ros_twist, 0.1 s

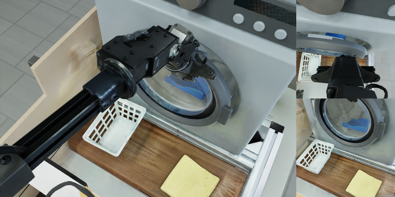R 295 -40 320, 52 -8 -85, 8 -99 14, 0. Camera -6 -139 715, 47 28 -84, 51 -86 0

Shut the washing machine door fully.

twist: {linear: {x: 0.030, y: -0.003, z: 0.001}, angular: {x: 0.00, y: 0.00, z: 0.00}}
gripper: {position: 0.000}
